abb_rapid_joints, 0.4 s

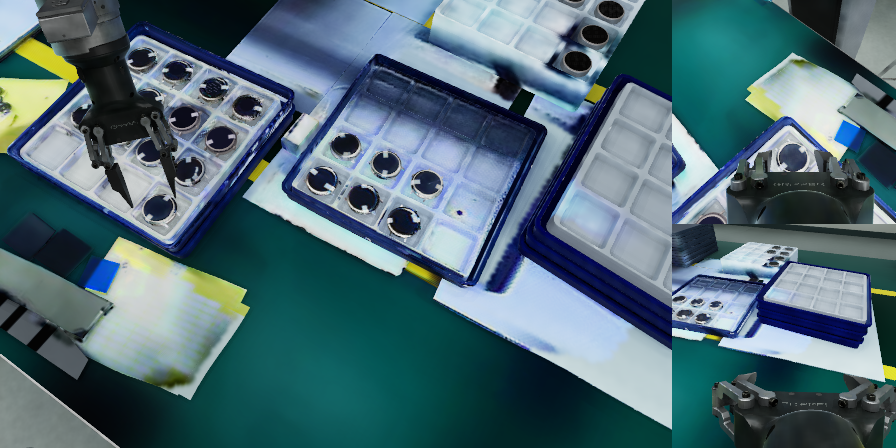R joints -121 72 72 135 19 -32 -37, 297 -350 165, 78 19 -60, 26 -97 3, 102. L joints 142 36 -64 -90 -30 -29 57, 337 249 83, -36 -39 -85, -74 67 1, 52. Camera 198 -114 650, 37 23 -90, 54 -84 0
T_ROB_R: MoveAbsJ [-121.3,72.5,71.9,134.9,19.0,-32.1,-37.1], vmax, fine, tool0;
T_ROB_R: g_MoveTo 101.8;
T_ROB_L: MoveAbsJ [141.9,36.1,-64.2,-89.8,-30.3,-29.0,57.5], vmax, fine, tool0;
T_ROB_L: g_MoveTo 52.5;

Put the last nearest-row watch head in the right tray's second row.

T_ROB_L: MoveAbsJ [143.9,36.7,-64.2,-88.6,-29.5,-29.8,55.7], vmax, fine, tool0;
T_ROB_L: g_MoveTo 51.9;
